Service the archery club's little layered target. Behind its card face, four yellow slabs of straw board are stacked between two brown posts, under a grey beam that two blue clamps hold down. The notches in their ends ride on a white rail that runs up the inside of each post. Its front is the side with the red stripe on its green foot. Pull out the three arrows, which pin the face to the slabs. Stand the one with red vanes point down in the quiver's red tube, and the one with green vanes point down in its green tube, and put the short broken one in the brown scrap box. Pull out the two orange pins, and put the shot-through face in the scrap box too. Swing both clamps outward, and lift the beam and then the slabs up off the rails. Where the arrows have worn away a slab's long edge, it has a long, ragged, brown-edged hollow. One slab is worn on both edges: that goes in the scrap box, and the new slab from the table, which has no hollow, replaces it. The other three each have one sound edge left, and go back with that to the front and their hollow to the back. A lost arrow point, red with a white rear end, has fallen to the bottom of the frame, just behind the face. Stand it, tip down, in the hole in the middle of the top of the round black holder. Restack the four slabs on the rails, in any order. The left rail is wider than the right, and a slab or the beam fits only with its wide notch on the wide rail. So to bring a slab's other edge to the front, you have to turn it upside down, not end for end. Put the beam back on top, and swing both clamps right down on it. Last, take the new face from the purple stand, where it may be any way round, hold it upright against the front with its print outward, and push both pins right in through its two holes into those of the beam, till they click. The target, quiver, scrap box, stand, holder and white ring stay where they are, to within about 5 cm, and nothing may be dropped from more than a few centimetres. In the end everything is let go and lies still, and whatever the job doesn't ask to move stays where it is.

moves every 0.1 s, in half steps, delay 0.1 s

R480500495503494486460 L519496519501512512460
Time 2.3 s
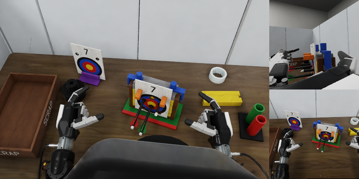C552 R550658360422457546551500586105e562686255 L467660368582459540454494589105e440683263

R459502490506490470460 L544488535501524522460
R445500485510486461460 L555478547502532528460
R441496482514484461481 L559472549504534530460
R439498480516482459493 L563468550504536536460
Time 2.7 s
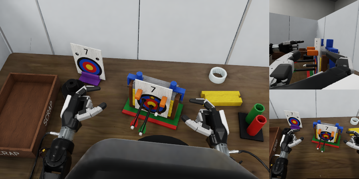C552 R544660359414472541546488588048e565686255 L474659374591470527469491595040e434680273

R435500480515480455500 L567470554502536538483
R430502476517478449500 L576464556503540544500
R426502474521478447500 L580460555501542546500e458402641
R424504473523476445500 L577458549501540546500e468392636
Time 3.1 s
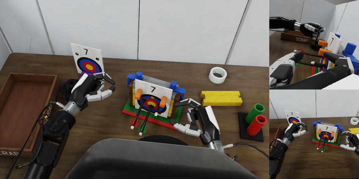C552 R532661356405498530529467590042e572685258 L486656383600495503497488599005e426670293

R424506473525474442500 L571458544503538544500
R430508472527474442500 L564464534502532540500
R434508474529476442500 L562470530502528538500
R439512478531478442500 L560476524500526536500
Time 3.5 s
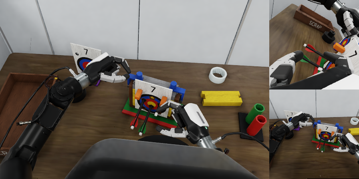C552 R521663352406528520503449586042e578683262 L496651390596519481521491597005e423654313

R443512477531478444500 L557480521498526536500e531398578
R449512481531478444500 L539482514501516524500e517426549
R451512485531478444500 L518486507503506512500
R455512489533480444500 L506494502
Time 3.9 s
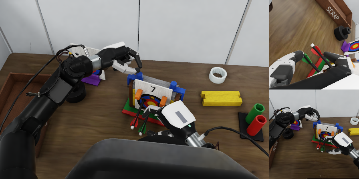C552 R511666349421559518470438573042e583680271 L505648393586538467536499593005e427638326

R459512490535482444500 L504502500
R463514492535482444500 L506500498
R465514492535482444500 L506498498
R472514494537484446500e493484545 L506500498e492486502
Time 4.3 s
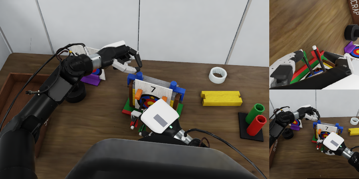C552 R504670349451582530436443552042e585675282 L505648394586539467536499593005e427636326

R474514494537486446500e488486541 L504500500e490482505
R476516493537488446500
R474514494537488446500
R478514493537488448500
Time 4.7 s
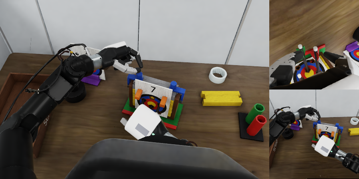C552 R502673350481585549415461535042e584672290 L505648393586539467536500593005e426635327

R480514495537488448500
R484514495537490448500 Le488482503
R484514495537492450500 Le488480503
R488514495535492454500e487468549 L496504500
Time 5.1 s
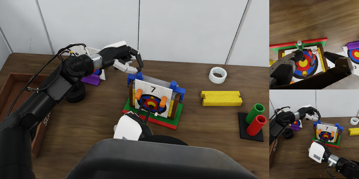C552 R500675350504574568404483524042e581669296 L506647393586538467537499593005e426634327

R488516495531492456500e489462553
R492512498530494460500
R496510500528496464500
R496510496526496466500e482472537 Le490482503
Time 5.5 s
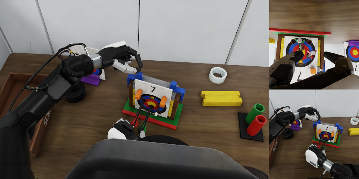C552 R499677351521550584402509520042e578664305 L505648393586540467536499593005e425632327

R498512498526498466500e480468541 Le490478505
R496504500517498479500
R494502498507498492500
hold
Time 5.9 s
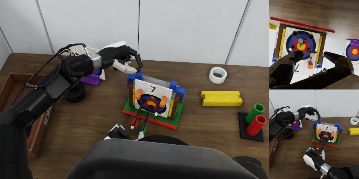C552 R499678350528535590405522521042e575660310 L505648393586539467536499593005e424630328

hold
hold
L500502500
L500508500
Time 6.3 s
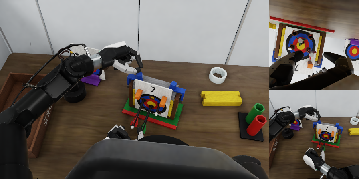C552 R498678350528534590405523521042e575660310 L505648393586539467537499593005e424630328

L500512500
L500514502
L500516502
L500518500e496494500
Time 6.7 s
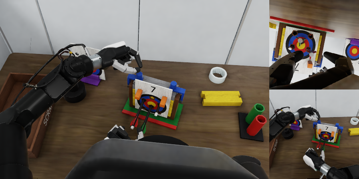C552 R498678350528534590405523521042e575660310 L505648394586539467536498593005e424630328

L502518498e496494500
L500520498
L498516500
L498518500
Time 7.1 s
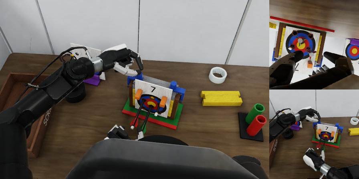C552 R498678350528533590405523521042e575660310 L506651393586539467537498593005e424630328

L498520500500500500500
L498524502
L496526502e498498500
L496530500e498498500
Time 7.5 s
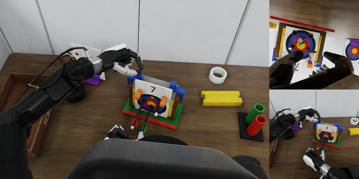C552 R498678350528533590405523521042e575660310 L506651394587538467537496593005e424630328

L500500500500500500500
hold
L500504500
L500506498
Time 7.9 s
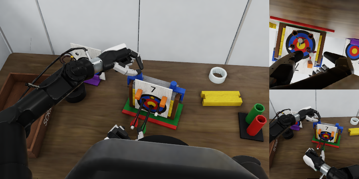C552 R498678350528533590405523521042e575660310 L506651394587537467537495593005e424629328

R511496523 L500506498
R521494543 L500506500
R523492543500498502500 L500506500
R521490543e522458527 L500506500
R514494535e516460527 L500504500
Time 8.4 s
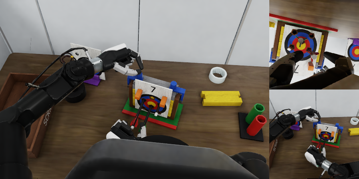C552 R501678355527533590405524520042e578657311 L506651394587537467537495593005e424629328

R512492535
R510494527
R507496520
R505496516
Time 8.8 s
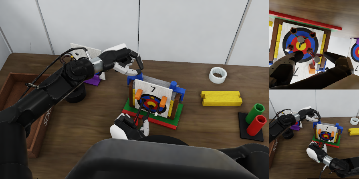C552 R503677361527533590405523520042e580652315 L506651394587537467537495593005e424629328

R505494516
R505494518
R507494520
R505494518
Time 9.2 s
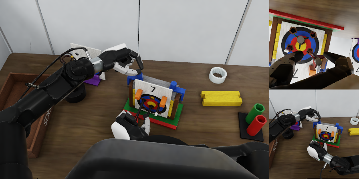C552 R504677363527533590405524520042e581651315 L506651394587537467537495593005e424629328

R505494512
R500496506
R500496502
R498496502
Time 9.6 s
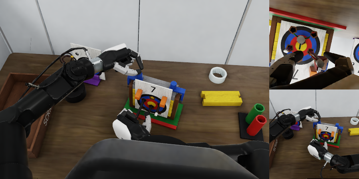C552 R505677365527533590405524520042e582650316 L506651394587537467537495593005e424629328

R498496502
R498496502
R500496502
hold
hold
